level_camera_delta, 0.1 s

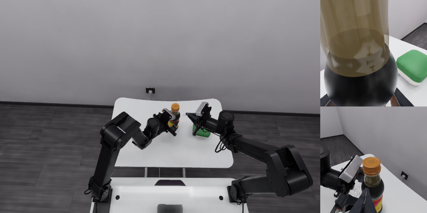R 143 722 422, -81 20 55, 56 3 83, 0. L 82 845 467, 70 28 66, 68 0 -73, 64. Camera 955, 1 84 55, 100 -1 0

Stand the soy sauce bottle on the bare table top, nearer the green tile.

R501497503502501501500 L499507500499500501513
